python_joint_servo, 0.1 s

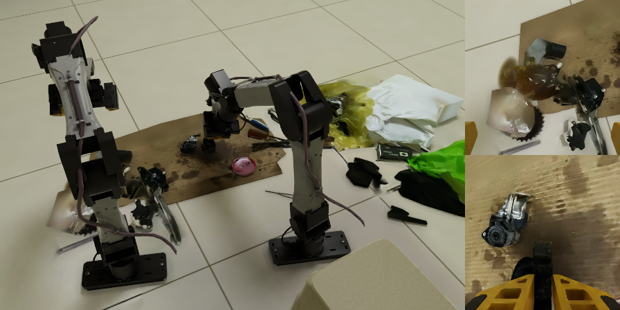R joints 26 102 69 -29 -4 25, 377 -30 89, 39 27 -88, 9 -96 -26, 11. L joints 13 77 97 -84 6 11, 273 277 305, 44 0 -90, 2 -100 1, 94. Camera -617 58 968, 71 -10 -69, -15 -99 0
right.servo_j([0.454, 1.775, 1.200, -0.502, -0.068, 0.432])
right.gripper.move(0.011)
left.servo_j([0.235, 1.352, 1.696, -1.474, 0.111, 0.195])
left.gripper.move(0.094)

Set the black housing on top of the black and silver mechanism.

right.servo_j([0.453, 1.776, 1.217, -0.506, -0.082, 0.421])
right.gripper.move(0.005)
